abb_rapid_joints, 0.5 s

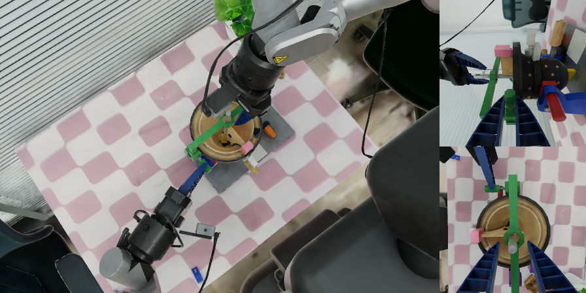R joints -110 -49 96 -95 65 -54 59, 379 9 251, 0 33 -94, 100 6 2, 43. L joints -7 49 -28 -77 158 63 -51, 333 127 174, 32 -95 1, 1 0 -100, 14. Camera 153 208 1120, 20 -15 -97, -59 -81 0
T_ROB_R: MoveAbsJ [-109.5,-48.7,96.3,-95.0,64.9,-53.7,58.7], vmax, fine, tool0;
T_ROB_R: g_MoveTo 42.5;
T_ROB_L: MoveAbsJ [-7.1,48.7,-28.5,-77.2,157.5,62.8,-51.3], vmax, fine, tool0;
T_ROB_L: g_MoveTo 14.0;

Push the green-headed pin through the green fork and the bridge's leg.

T_ROB_R: g_MoveTo 42.2;
T_ROB_L: MoveAbsJ [-8.8,48.3,-28.7,-75.4,157.5,63.3,-51.9], vmax, fine, tool0;
T_ROB_L: g_MoveTo 0.0;
